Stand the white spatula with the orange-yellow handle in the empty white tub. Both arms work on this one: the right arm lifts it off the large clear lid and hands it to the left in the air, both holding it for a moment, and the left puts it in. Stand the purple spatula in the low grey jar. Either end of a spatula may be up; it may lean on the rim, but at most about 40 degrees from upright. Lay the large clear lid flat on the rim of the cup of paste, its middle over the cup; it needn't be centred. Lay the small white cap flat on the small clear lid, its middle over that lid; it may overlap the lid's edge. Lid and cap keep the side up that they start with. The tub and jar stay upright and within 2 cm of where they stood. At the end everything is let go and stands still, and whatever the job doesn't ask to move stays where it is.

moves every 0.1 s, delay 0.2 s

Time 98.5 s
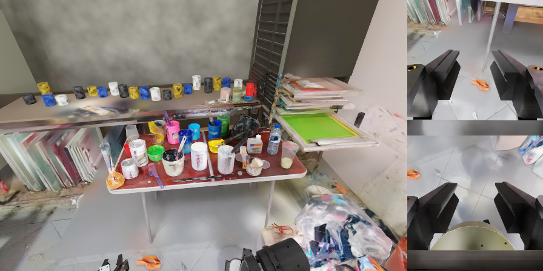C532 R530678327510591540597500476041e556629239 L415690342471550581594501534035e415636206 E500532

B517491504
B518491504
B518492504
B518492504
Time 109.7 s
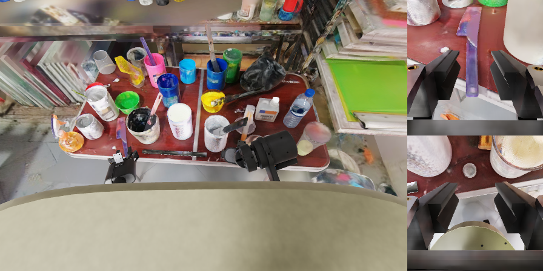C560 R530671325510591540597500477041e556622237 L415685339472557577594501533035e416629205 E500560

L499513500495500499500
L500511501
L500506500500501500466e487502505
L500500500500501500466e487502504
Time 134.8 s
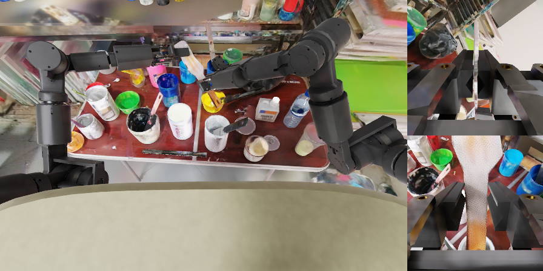C560 R499614367451568555574499567025e583606296 L486600383589522540539419456003e411615287 E500560

R500499500500500500506
hold
hold
hold
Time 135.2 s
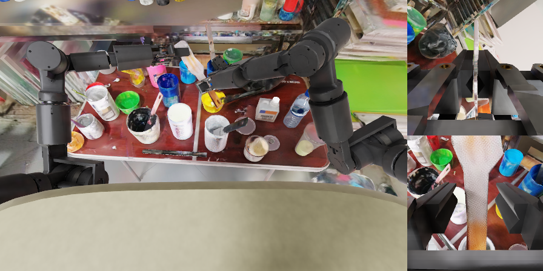C560 R499614367451568555574499567043e584606296 L486600383589522540539419456003e411615288 E500560

R513492495
R528486490499501500500
R515495517492506502485 Le484501501
R497506545485511504485 Le479502501
R490509549483513507490 L494500501505502504497
R488510547483513508500 L491498501508505506497
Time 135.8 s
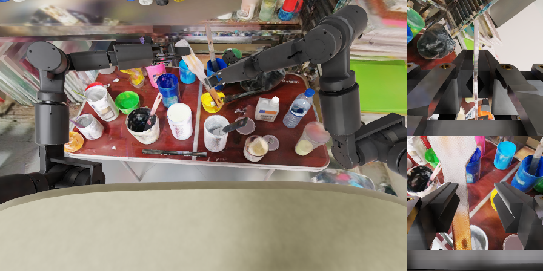C560 R506612369453571553577504564038e586604298 L486599383589521540539419456003e409615288 E500560

R495509528484514512500 L487496502513508509497
R503505510487516516500 L485495500518510512497e464483516
R507506497487515517500e509517492 L479497505519509513497e464481516
R510507491488515517500e513522488 L479497505520510514497
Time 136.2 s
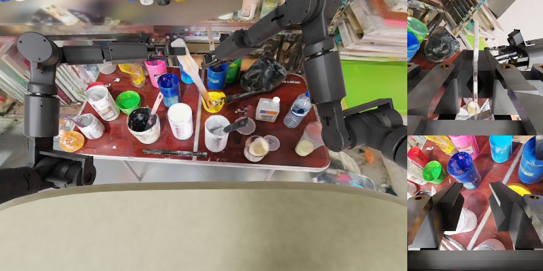C560 R503616388453576544586529542028e575593304 L483599383590524536542430442003e402612291 E500560

R511507490489515517500 L479501503520510514497
R510507489488515518500 L479505502519509513497
R510507489488515518500 L487526496510505508497
R511507489488515517500 L495546490502501503497
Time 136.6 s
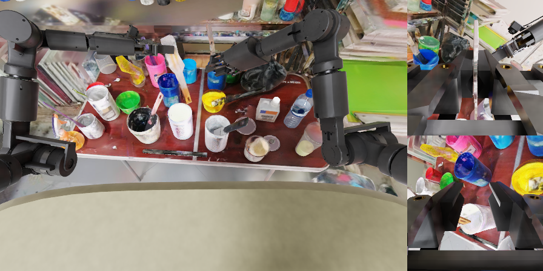C560 R506619385443570542581557514028e578602299 L474598385589532531542462418003e391604298 E500560

R510507489488515517500 L500553488
R510507489489515517500 L503551490
R508506491491511513500e504518478 L503549491
R506504493494508510500e507512485 L503548491
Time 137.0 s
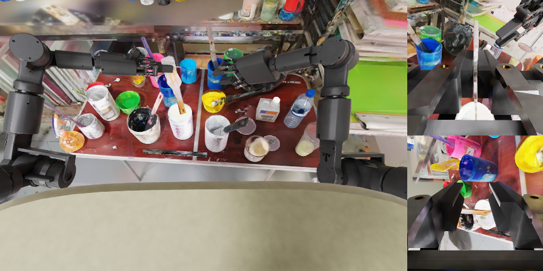C560 R512623380434561545559578481028e578614288 L472615381588536530540474412003e389611291 E500560

R503502497497504505500 L502537493
L500526496
L499519499
L499515500
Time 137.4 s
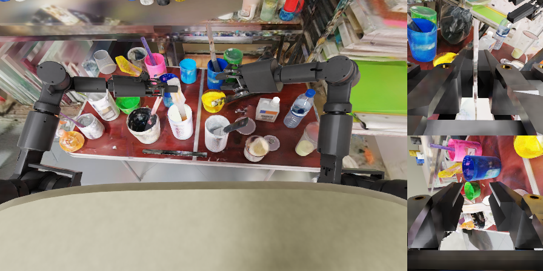C560 R513624377432556547547583469028e579619281 L473633378588536529540473412003e391617284 E500560

Re507501501 L498508501
Re507501501 L498503501
L498501501
L498501501
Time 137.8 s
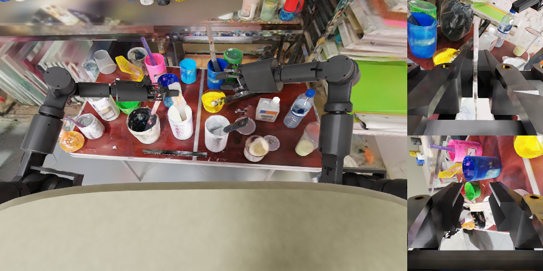C560 R513624377432556547546583469028e580619282 L474638377588536529540473413003e391618283 E500560

L498502501
L498502501
hold
hold
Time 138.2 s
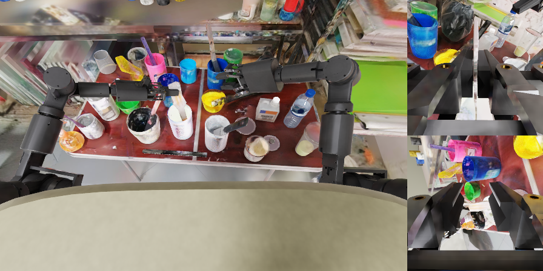C560 R514624377432556547547583469028e580619282 L473637378588536530541473413003e391618283 E500560

hold
hold
hold
L499500500500500500540
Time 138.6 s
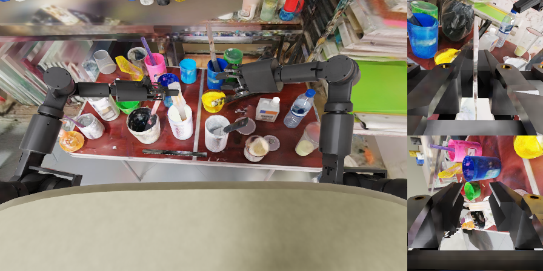C560 R514624377432556547547583469028e580619282 L473638378588536530541474413003e390618283 E500560

L500500500500500500540
L500499500500500500534
L500499500500500500514
hold
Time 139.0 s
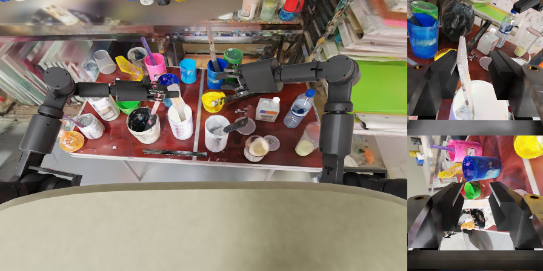C560 R514624377432556547547583469028e581619282 L473638378588536530541473413036e390618283 E500560

hold
hold
hold
L486494495
L472488491
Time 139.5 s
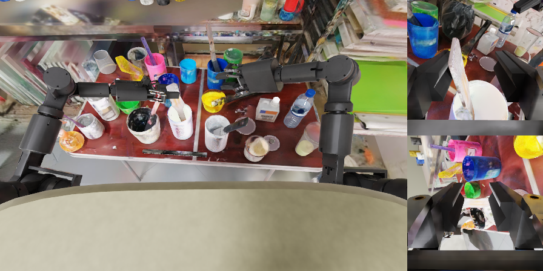C560 R514624377432556547547583469028e581619282 L473638378588536530541473413043e389618283 E500560

L473476491500500505460
L478465492500501510460
L489460492502503518470
L498459491501504525490
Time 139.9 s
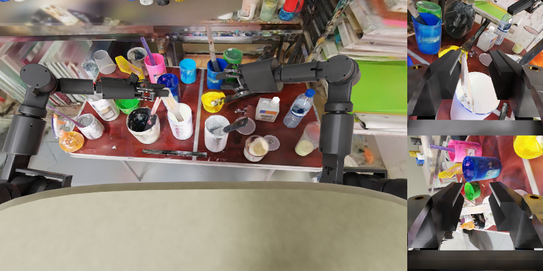C560 R514624377432556547547583469028e581619282 L464630374586541530542474413020e383616283 E500560

L497474481502504527500
L493491470502504527500
L493500470501504523500
L494501475501503519500
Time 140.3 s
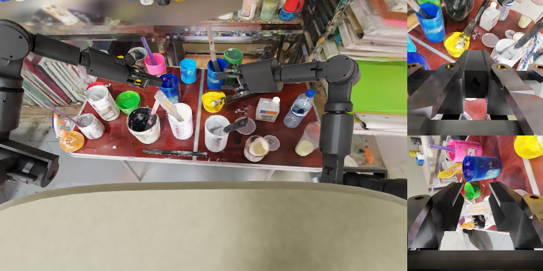C560 R514624377432556547547583469028e581619282 L462617366568569525544490411000e380603296 E500560

L497500486501502510500
L499498497
hold
hold
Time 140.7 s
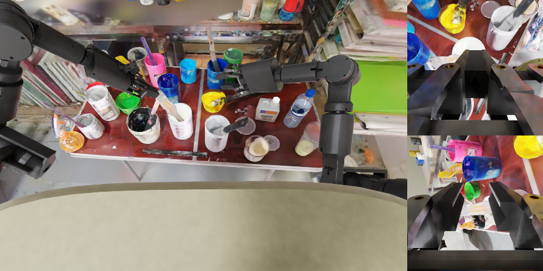C560 R514624377432556547547583469028e581619282 L460618357552582523541500409000e381597302 E500560

hold
B503497495
B507494489
B510491484
B512489481
B512489480
B512489479
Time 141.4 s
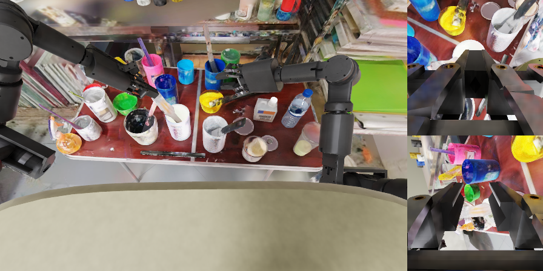C560 R514624377432556547547583469028e581619282 L460618357552582524541500409000e381597302 E500560

B512489479
B513488479
B513488479
B513488479
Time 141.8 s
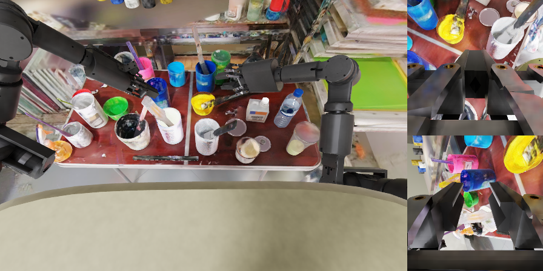C560 R514624377432556547547583469028e581619282 L460618357552582524541500409000e381597302 E500560

B513488479
B512489480
B512489480
B512489480
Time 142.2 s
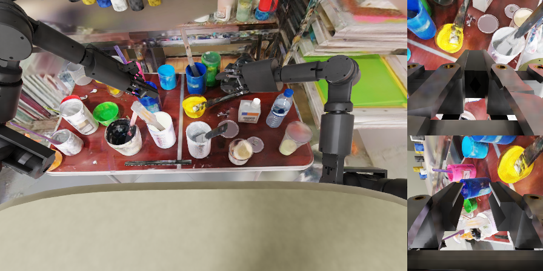C560 R514624377432556547547583469028e581619282 L460618357552582524541500409000e381597302 E500560

B513489479
B513488479
B513488479
B513488479
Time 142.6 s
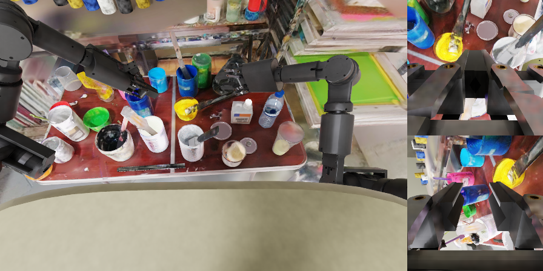C560 R514624377432556547547583469028e581619282 L460618357552582524541500409000e381597302 E500560

B512489479
B512489479
B512489480
B513489480
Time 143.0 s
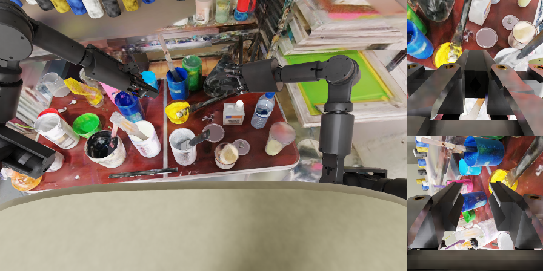C560 R514624377432556547547583469028e581619282 L460618357552582524541500409000e381597302 E500560

B513488480
B513488479
B513488479
B513489479
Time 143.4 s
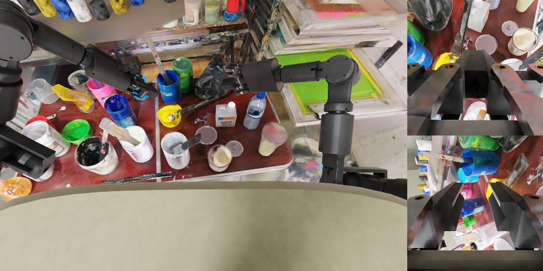C560 R514624377432556547547583469028e581619282 L460618357552582524541500409000e381597302 E500560

B513489479
B513489479
B512489479
B512488480
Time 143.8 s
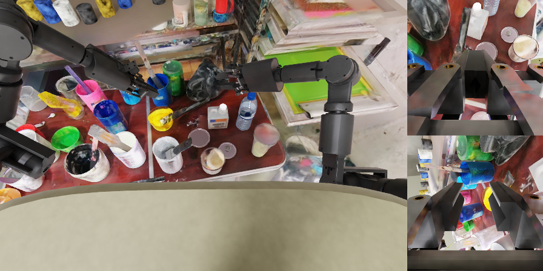C560 R514624377432556547547583469028e581619282 L460618357552582524541500409000e381597302 E500560

B509491485
B506494491
hold
hold
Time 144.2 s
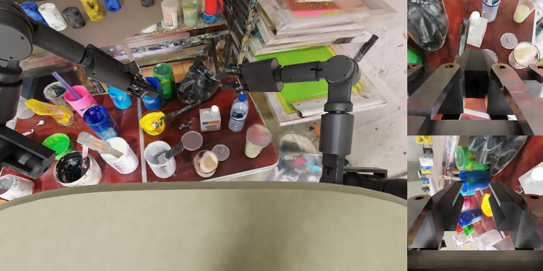C560 R514624377432556547547583469028e580619282 L460618357552582524541500409000e380597301 E500560

hold
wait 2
R496508487499497497500 L505513497498503505500
R492518474498494495500 L510525494496506511500
R488526463497492492500 L515536491495509517500
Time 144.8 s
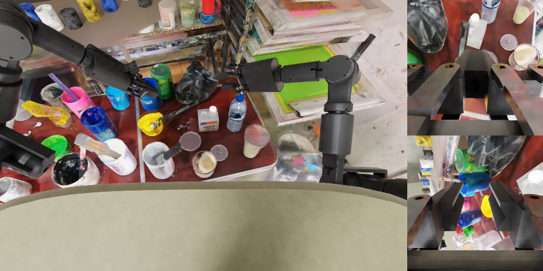C560 R513625376432557546547582469028e581619281 L460619357551583523540500409000e382596302 E500560

R486533456496490490500 L518542490494512520500
R484537457495489491500 L518546491494511518500
R484540460495490492500 L516549493495509516500
R485547470497493494500 L512551494497507512500
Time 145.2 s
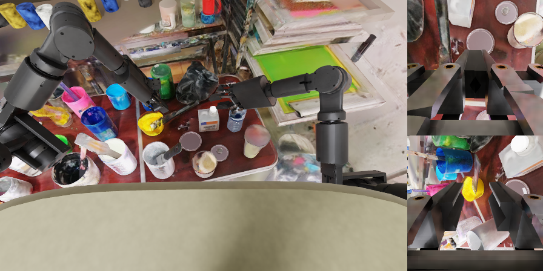C560 R508637360434567534561575472028e581622277 L466636353531595509526501404000e393592308 E500560

R486552478498494495500 L510552496498505508500
R487555489498497497500e503507484 L507553498498502505500
R488557499 L506553498499501502500e515522486
R490548501 L503554499e513525483
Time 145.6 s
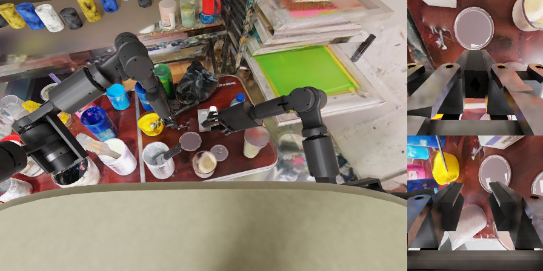C560 R501658349437574524570567476028e581625270 L471659352515599502517499401000e405593308 E500560

R492539501 L503554499
R496520501 L503544499
R499503500 L502535500
L501518500
